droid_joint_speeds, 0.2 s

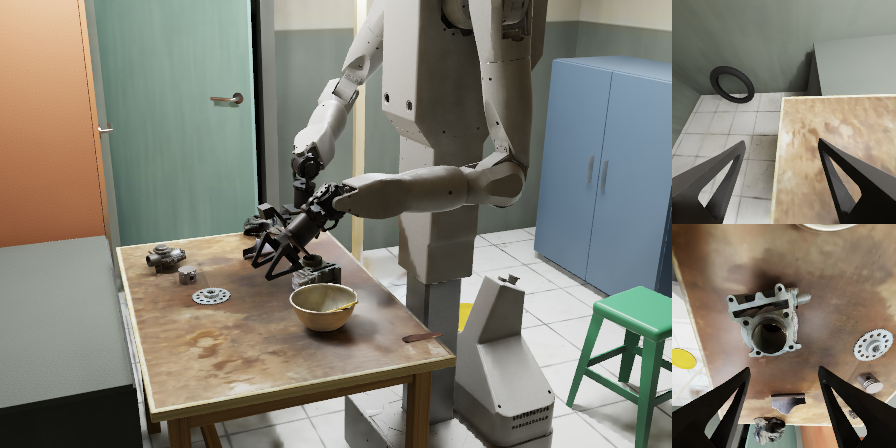R joints -11 -41 56 104 44 -47 67, 351 -140 155, 3 -1 -100, 100 6 3, 80. L joints -5 8 0 -96 0 39 0, 606 273 266, 79 5 -60, -2 -99 -12, 89. Torso joints -100. Base. Camera 1047 1623 883, -39 -86 -34, -91 41 0

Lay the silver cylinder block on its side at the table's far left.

[0.06, 0.05, 0.06, -0.07, 0.00, 0.06, 0.00, 0.11, 0.00, 0.00, 0.00, 0.00, 0.00, 0.00, 0.00, 0.01, 0.000, 0.000, 0.000, 0.00]
